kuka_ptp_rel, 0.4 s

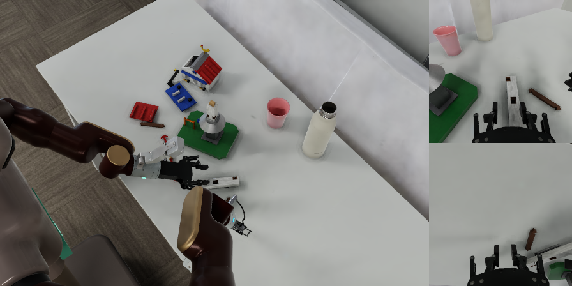R joints 98 53 -120 -103 -54 -33 37, 445 -218 48, 32 8 -94, -28 96 -1, 22. L joints -29 26 66 -101 -49 23 34, 463 -58 51, 75 -47 -46, -53 -85 -1, 39. Camera 154 -519 1218, 30 39 -87, 80 -60 0

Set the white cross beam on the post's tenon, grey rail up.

R: GRIP(23.1)
L: PTP_REL {A1 -0.18, A2 -2.22, A3 0.46, A4 1.89, A5 -0.18, A6 1.10, A7 0.84}
L: GRIP(40.4)
